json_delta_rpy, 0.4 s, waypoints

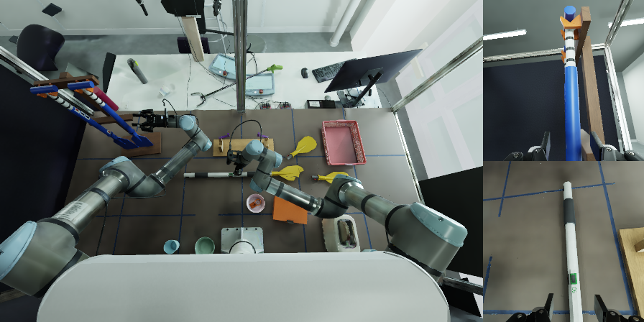R 475 37 154, -8 36 -93, 99 -6 -11, 56. L 699 579 379, -11 95 29, 99 12 -3, 57. Camera 152 -4 1276, 32 0 -95, -2 -100 -1

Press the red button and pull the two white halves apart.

{"right": {"position": {"x": -3.9, "y": 6.1, "z": -70.0}, "rotation": {"roll": 2.7, "pitch": -6.1, "yaw": 3.2}, "grip": 0.65}, "left": {"position": {"x": -82.2, "y": -118.5, "z": -90.0}, "rotation": {"roll": -34.4, "pitch": -2.6, "yaw": -0.4}, "grip": 0.64}}
